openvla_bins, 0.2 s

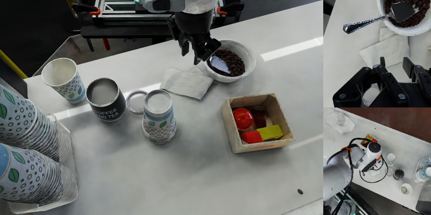R 76 -133 524, 10 38 92, 69 64 -34, 35. Camera 532, -2 -46 -89

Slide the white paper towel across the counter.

127 137 141 131 136 135 106
